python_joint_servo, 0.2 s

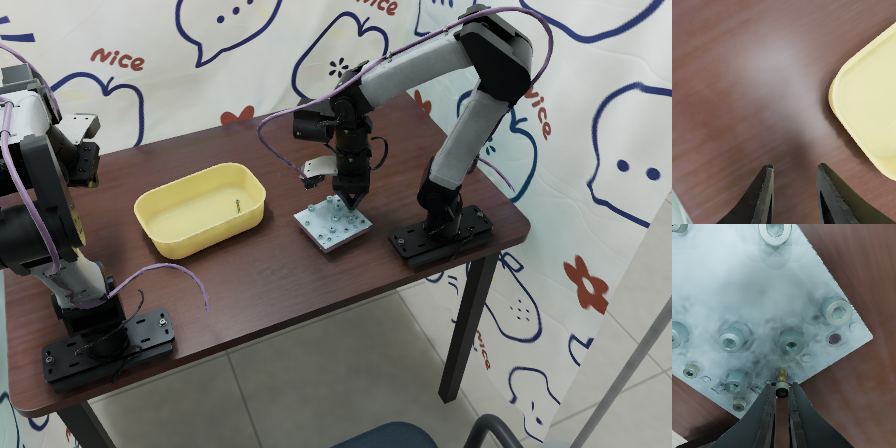R joints 50 74 40 -57 0 -11, 113 -174 60, -1 -2 -100, 88 -48 0, 7. L joints 0 66 53 -56 11 25, 252 276 164, 37 -20 -91, -47 -88 0, 24. Camera -623 190 828, 64 -29 -71, -41 -91 0
right.servo_j([0.877, 1.284, 0.691, -0.998, 0.002, -0.190])
right.gripper.move(0.007)
left.servo_j([-0.002, 1.144, 0.930, -0.973, 0.198, 0.445])
left.gripper.move(0.024)

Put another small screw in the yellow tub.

right.servo_j([0.895, 1.263, 0.899, -1.218, 0.003, -0.164])
right.gripper.move(0.002)
